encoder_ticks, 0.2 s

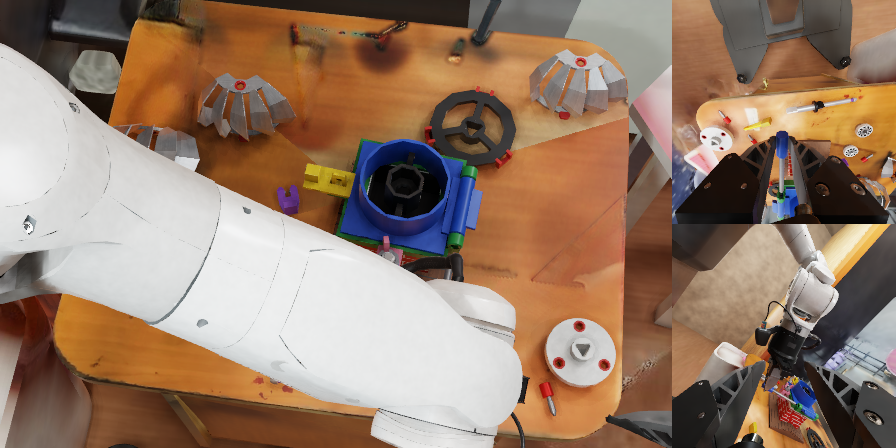R joints -34 -17 -46 -92 -43 -50 -75, 204 -189 215, 37 93 8, 69 -33 64, 51. L joints 3 -89 39 -100 25 9 -55, 302 -70 110, 25 -4 -97, 25 97 2, 14. Camera 95 19 924, 39 -1 -92, -2 -100 0
1657,1860,1526,1005,1556,1481,1196,51,2084,1040,2488,905,2335,2148,1421,14

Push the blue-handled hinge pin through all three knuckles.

1657,1860,1526,1005,1556,1481,1196,51,2083,1042,2490,905,2341,2152,1427,0
